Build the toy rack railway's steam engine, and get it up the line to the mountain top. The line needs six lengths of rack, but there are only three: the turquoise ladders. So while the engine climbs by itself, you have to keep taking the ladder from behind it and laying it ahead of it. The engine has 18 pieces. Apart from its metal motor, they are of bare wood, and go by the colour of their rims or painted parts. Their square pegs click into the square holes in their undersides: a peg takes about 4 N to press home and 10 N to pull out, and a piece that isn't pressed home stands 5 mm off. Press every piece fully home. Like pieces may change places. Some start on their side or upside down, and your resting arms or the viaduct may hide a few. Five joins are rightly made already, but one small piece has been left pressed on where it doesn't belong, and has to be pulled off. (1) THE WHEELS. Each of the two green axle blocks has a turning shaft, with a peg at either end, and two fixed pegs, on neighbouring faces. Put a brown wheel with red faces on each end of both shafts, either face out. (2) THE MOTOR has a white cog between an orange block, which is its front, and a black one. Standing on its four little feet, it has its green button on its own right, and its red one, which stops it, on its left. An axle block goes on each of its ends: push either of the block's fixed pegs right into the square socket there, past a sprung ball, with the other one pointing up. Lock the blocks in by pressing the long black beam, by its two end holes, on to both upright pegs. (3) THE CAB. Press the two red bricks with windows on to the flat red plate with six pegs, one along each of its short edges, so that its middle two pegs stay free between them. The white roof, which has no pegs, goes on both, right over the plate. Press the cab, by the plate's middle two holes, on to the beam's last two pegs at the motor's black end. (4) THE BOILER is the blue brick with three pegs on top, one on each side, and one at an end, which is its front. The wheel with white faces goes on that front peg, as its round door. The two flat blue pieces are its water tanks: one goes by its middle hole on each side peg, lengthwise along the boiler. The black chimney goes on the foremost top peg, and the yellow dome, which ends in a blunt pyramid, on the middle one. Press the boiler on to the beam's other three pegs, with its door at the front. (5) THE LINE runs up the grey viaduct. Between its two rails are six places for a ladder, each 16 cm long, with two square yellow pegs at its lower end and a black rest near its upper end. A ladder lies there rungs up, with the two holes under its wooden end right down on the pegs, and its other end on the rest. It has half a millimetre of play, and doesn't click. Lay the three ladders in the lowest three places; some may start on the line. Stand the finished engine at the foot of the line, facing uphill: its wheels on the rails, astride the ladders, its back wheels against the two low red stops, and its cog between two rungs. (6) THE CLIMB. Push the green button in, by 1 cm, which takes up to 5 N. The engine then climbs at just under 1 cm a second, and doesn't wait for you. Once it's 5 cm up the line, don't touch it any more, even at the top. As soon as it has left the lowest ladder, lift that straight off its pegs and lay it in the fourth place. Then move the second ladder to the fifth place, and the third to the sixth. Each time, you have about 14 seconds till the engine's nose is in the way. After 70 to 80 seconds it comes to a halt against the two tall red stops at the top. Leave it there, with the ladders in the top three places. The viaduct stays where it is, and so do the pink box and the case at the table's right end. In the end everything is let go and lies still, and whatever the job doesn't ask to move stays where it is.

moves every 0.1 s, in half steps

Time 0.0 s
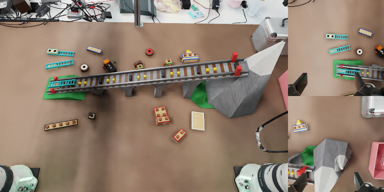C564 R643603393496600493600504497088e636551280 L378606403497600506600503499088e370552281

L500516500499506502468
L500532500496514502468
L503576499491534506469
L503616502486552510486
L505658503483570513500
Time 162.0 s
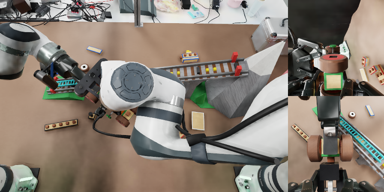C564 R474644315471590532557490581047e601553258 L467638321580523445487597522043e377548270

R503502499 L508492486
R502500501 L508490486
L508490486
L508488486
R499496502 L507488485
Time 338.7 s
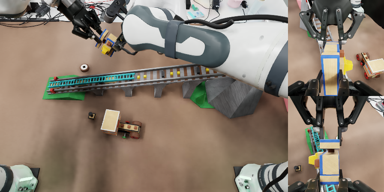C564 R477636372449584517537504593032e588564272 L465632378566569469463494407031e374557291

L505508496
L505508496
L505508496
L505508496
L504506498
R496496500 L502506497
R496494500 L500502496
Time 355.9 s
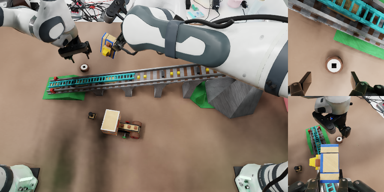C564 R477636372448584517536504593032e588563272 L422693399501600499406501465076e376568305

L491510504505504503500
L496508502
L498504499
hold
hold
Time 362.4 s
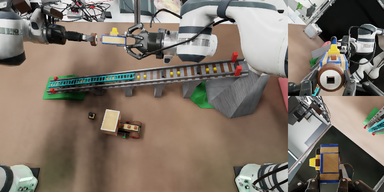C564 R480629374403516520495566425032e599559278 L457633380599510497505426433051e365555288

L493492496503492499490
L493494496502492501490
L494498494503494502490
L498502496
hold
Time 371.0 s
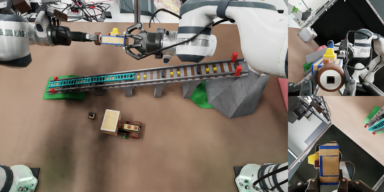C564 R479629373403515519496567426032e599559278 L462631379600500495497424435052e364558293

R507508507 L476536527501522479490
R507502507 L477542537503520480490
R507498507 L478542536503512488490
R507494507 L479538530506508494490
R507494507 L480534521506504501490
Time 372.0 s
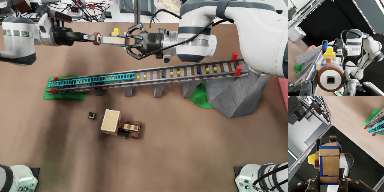C564 R480630375403516520496567426032e599559278 L459635383598490485483426435052e358568305

L496514507
L501506503
hold
hold
hold
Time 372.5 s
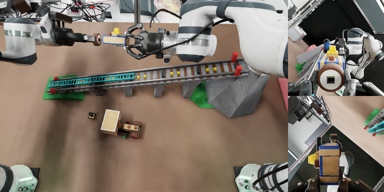C564 R480629375403516520496567426032e599559278 L459636384598490485482426435052e358570306

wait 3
R501504498
R501504498
R501504498
hold
hold
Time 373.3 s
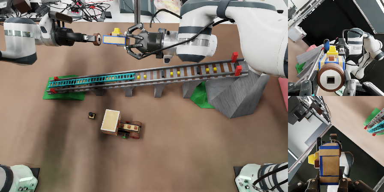C564 R480629375403516520496567426032e599559278 L459636384598490485482426435052e358570306

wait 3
L504500498
L510500499
L517502499499500497490
L524504499
L530502497
L532502498
L529502502
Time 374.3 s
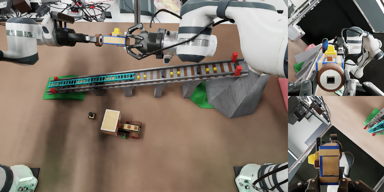C564 R480629374403516520496567426032e599559278 L461636382598490483481426435052e358569306

L526502507
L523504509
L521504511
L518504513
L518504513
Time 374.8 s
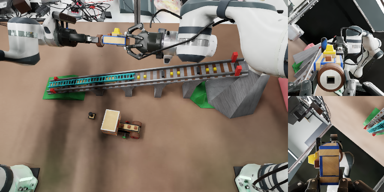C564 R480629374403516520496567426032e599559278 L463636381598490482480426435052e359569306

L515504514
L515504514
L513504513
L512502507
R496500495 L510502504
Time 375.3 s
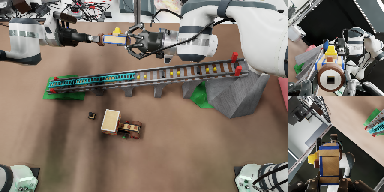C564 R481629375403516520495567426032e599559278 L464636383598490485482426435052e359570306

R494500494 L508502502
R494500494 L506500501
R494500494 L504498500
R496500495 L503496499
R497500498 L503496499
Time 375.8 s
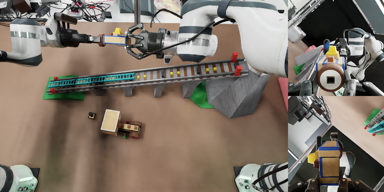C564 R480629375403516520495567426032e600559278 L464637383598489485482426435052e359570307

L503496499
L503496499
L503496499
R497502498 L503496499
R497504498
R498504499
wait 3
L495510509497512489490
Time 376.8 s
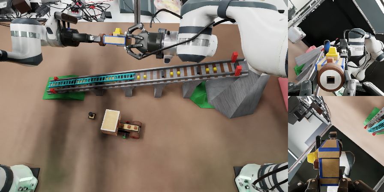C564 R480629374403515520495567426032e600559278 L465637383598489485482426435052e359571308

L490520520498522477490
L486522519498522477490
L482522522497518482490
L481522516498510492490
L478516512498506499490
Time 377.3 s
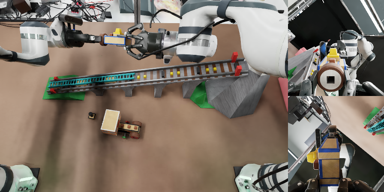C564 R480629374403516520496567426032e600559278 L465638386595477478468428438052e357581316

R501502503 L475510506501504503490
R503500507 L477508500501506506490
R505498508 L479508496501506506490
R505496508 L482510496500506507490
R503496507 L488510497499504506490
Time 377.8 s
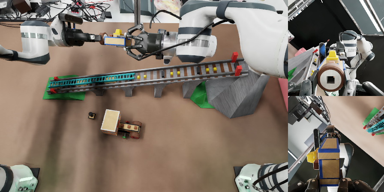C564 R480630374403516520496567426032e599559278 L465638386595477477468430437052e357582316

R501496506 L493508496497504505490
R501496503 L497508493497502505490
R499496502 L499508494497502505490
R498496499 L501506494497502505490
R497496498 L504506493497502505490
R497496498 L504506493497502505490
R497496498 L507506493497502505490
R497496498 L507506493497502505490
R497496498 L507506493497502505490
R497496498 L507506493497502505490
R497496498 L507506493497502505490
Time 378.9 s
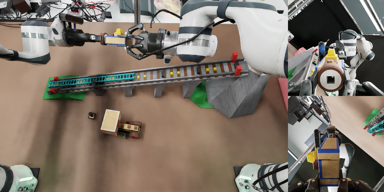C564 R480630374403516520496567426032e599559278 L466638386595478476468429437052e358582316

R498496499 L507506493497502505490
L505504491
L502502492
L502502492
L502502492
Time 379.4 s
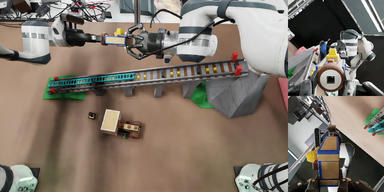C564 R480629374403516520496567426032e599559278 L466638386595478477468428438052e358582316

L502500492
L502500492
L502500492
L502500492
L502500492
L502500492
L502500492
L497512501501510491490
L492522509500518477490
L488522512500516477490
L485524517498512480490
L485522517498506487490
L480514513500504493490
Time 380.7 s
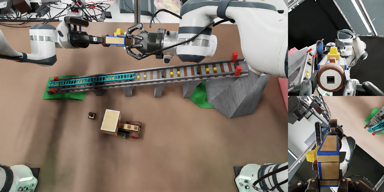C564 R480629374403515520496567426032e599559278 L467641386591470470458431441052e358591322

R502502504 L478508510
R502502504 L477508511
R502502504 L479506511
R502502504 L480506509
R502504504 L487504506
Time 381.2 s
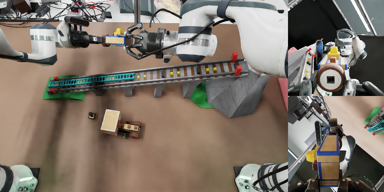C564 R480629374403515520496567426032e599559278 L467641386590470469457431441052e358592322

R502506504 L492502505
R503506502 L496500502
R503506502 L502500501
R503506502 L504498500
R503506502 L507498500
R502506501 L508496498
R500504500 L508496498
R498504499 L508496498
R498504496 L508496498
R498504496 L507496500
R498504496 L507496500
R497504498 L507496500
R497502498 L506494499
R497502498 L506494499
R497502498 L506494499
R497502498 L506494499
R497502498 L506494499
R497502498 L506494499
R497502498 L506494499
R497502498 L506494499
R497502498 L496500507500504496490
R497502498 L487506513501510491490
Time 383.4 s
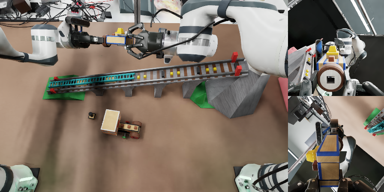C564 R480629375403515520495567426032e600559278 L468641386590469469457431442052e359593323

R497502498 L483508516501510491490
R497502498 L479510515501508491490
R497502498 L479510515499504494490
R497500498 L477508514
R498496499 L477504511
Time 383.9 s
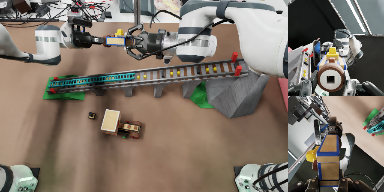C564 R480630374403516520496567426032e599559278 L468642387588466466452433443052e359598325

R500492500 L477502511
R500492500 L477502511
R500494500 L479502511
R502496501 L486502508
L492502505
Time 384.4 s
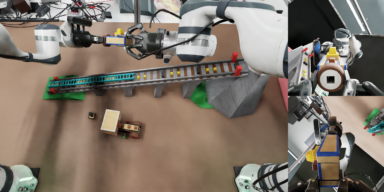C564 R480630374403516520496567426032e599559278 L468641387587466465451433444052e360598325

L497500501
L503498499
L506498499
L508496495
L508498498
L506498499
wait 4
R498500499 L509496496
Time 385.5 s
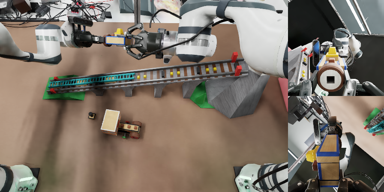C564 R480629374403516520496567426032e599559278 L469641387587466465451433444052e360598325

R497502498 L517494492500500500490
R492504498498498499490 L523490486
R488506497 L528488482501502498490
R486508496 L526488481
R483508497 L526486481501504498490
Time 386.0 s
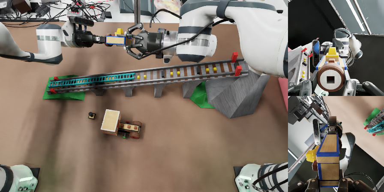C564 R480629375403516520496567426032e599559278 L470640386587466465451433444052e360598325

R483508497 L526488481
R483508497 L526488481
R483508497 L526488481
R483508497 L526488481
R488506497 L519490484
R494504499 L514494490500502500490
R497502498 L506496494
R501500498500500500490 L499500497
hold
hold
hold
hold
R497502498 L507496493
R492506498 L515492488
R486508496498498499490 L524488484501504498490
R482510496 L531486479
R479512496 L535484477
R477514495 L539482475
R477514495 L539482475
R476514497 L539482475
R476514497 L539482475
R476514497 L539482475
R483510497 L530488481
R489506498 L519492488
R497504498 L510496495500500500490
R501500498 L500500500
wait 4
L500500500500500500526
L500500500500500500526
L500502500500500500526
L499502502500500500520
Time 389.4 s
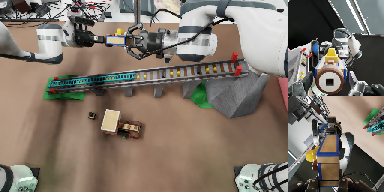C564 R480629374403516519497567426032e599559278 L471639386587466464450434444072e360598325

L496506502500498500506
L495508504
L495508504
L496506502
L494502501
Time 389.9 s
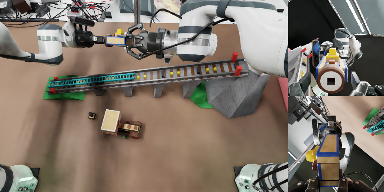C564 R480629374403516519497567425032e599559278 L471640386587465465451433444078e360598325

hold
hold
hold
L490504501
L480508506
L458516514
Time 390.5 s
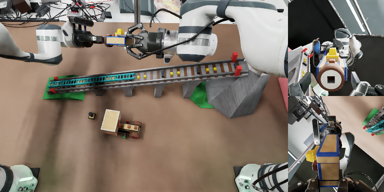C564 R480629374403516519497567425032e599559278 L469641387587466465452433444078e359599325

L441522523
R506502499507498497490 L438522525497504505510
R514504497511496493490 L440518524490508508510
R536510494526486481490 L469506516475518525509
R556514490539478470490 L496494507462526538500
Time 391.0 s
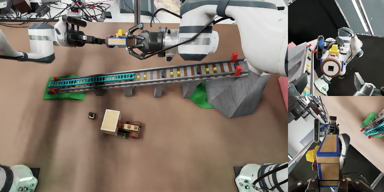C564 R482631374404521516504571430032e600558278 L460645391589471465456426450088e356600325

R577514486554468463490 L524482499449530556500
R593514480561464458490 L543476491442532568500
R597514475564462457490 L555474487440528578500
R595514472564462457490 L559472485440522585500
R582514473555466464490 L556474485440514590500
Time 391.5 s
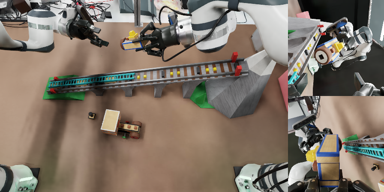C564 R498635373411545505540584463032e606555276 L467642390589492456486401490088e363593323

R569512476549472469490 L552474485439508592500
R546510479537480478490 L549474486439500592500
R529508483527488486490 L548474487440492590500
R516504486517494492490 L548474487441484588500
R509502489512496496490 L548474487441478588500
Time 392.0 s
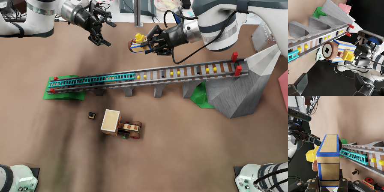C564 R505637371416554503553583482032e611553274 L477638387586522454539413531088e373581316

R505500491511498497490 L548472487443468585500
R504498493510498499490 L548470487446462584500
R504496493508500498490 L548468487448452581500
R504496493508500498490 L547468484449446579500
R504496493506500499490 L547468482453440569500
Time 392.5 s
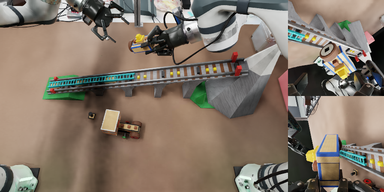C564 R505637371416555504554583484032e611552273 L488633386578549462560459569088e382571308

R501496494 L543468480456436564500
R502498497 L533474481464440551500
L525476482469444542500
L510484487480458528500
L500488488486470519500
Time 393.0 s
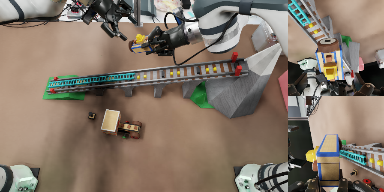C564 R506637370416555505554583485032e612552273 L496629384573563474540490591088e388564299

L493494493493482512500
L490496494495490509500
L490496494499494506500
L493494493499494506500
L494492494500494504500
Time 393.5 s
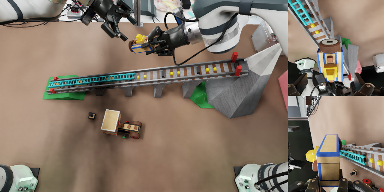C564 R506637370416555505554583486032e612552273 L495629384572565476537494593088e388563297

L495490492500496504500
L495490492
L497492493
L498496496
hold
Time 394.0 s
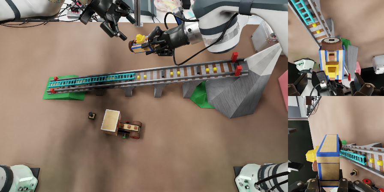C564 R506637370416555505554583486032e612552273 L495628383571566477535494593088e388562295

hold
L502504501
hold
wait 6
L514510499
L526520495
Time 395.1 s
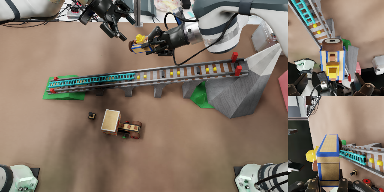C564 R506637370417555505554583485032e612552273 L495628383571566477535494593088e388562295

L541534490500500500500
L553546486
L557550484
L554550484
L544540490
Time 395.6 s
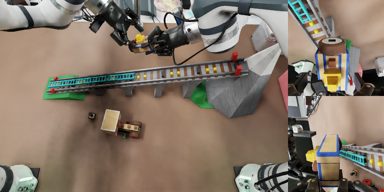C564 R506637370417555505554583486032e612552273 L504636380571567477536494593088e392564297

L535532493
L523520498
L516512501
L511504502
L508502502
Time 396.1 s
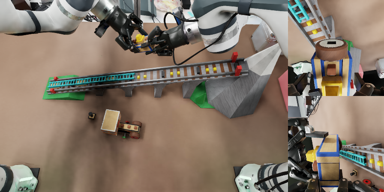C564 R506637370417555505554583486032e612552273 L507640379571567477536494593088e393566298

L508500502
L508500502
L508500502
L508500502
L506502501498498499460
L505500503498498499460
L503500502498498499460
L501498503498498499460
